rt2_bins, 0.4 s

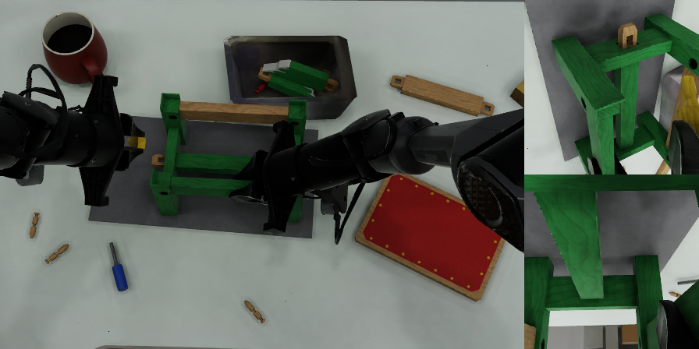R 336 57 88, 5 68 -73, -100 7 -1, 14. L 359 190 175, 41 -31 -86, 89 -7 45, 13. Camera -23 23 955, 40 1 -92, 2 -100 0

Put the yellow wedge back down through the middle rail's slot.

0 128 128 128 128 128 128 255 146 133 109 88 166 125 255
